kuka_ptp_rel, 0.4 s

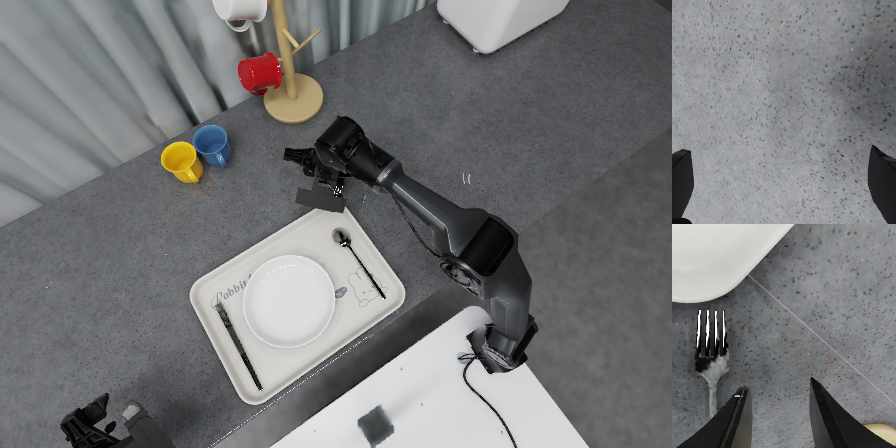R joints 19 117 -114 -5 71 -116, 477 -184 75, 32 -1 -95, 66 72 22, 29. L joints 18 65 -50 -19 53 117, 266 342 92, 53 1 -85, -85 1 -53, 99. Camera 151 -4 756, 29 -19 -94, -56 -83 -1

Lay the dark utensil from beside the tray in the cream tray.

R: PTP_REL {A1 -5.21, A2 -0.68, A3 0.98, A4 0.69, A5 0.51, A6 -0.20}
R: GRIP(30.0)
L: GRIP(99.8)
